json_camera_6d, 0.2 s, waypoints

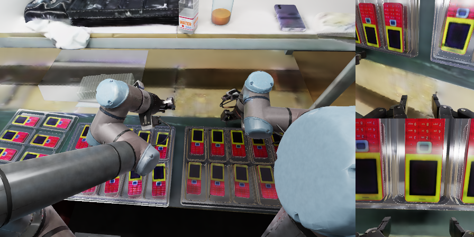R 261 21 842, 5 42 91, -100 -3 7, 88. L -41 -41 758, 44 7 90, -89 20 42, 40. Camera 754, -4 -56 -83
{"right": {"position": [0.261, 0.021, 0.842], "rotation": [-0.062, 0.908, -0.415, -0.997, -0.034, 0.073], "gripper": 0.088}, "left": {"position": [-0.041, -0.041, 0.758], "rotation": [0.153, 0.976, -0.154, -0.887, 0.204, 0.415], "gripper": 0.040}}

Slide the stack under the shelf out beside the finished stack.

{"right": {"position": [0.258, -0.003, 0.790], "rotation": [-0.061, 0.909, -0.412, -0.997, -0.033, 0.075], "gripper": 0.088}, "left": {"position": [-0.041, -0.041, 0.758], "rotation": [0.153, 0.976, -0.154, -0.887, 0.204, 0.415], "gripper": 0.081}}
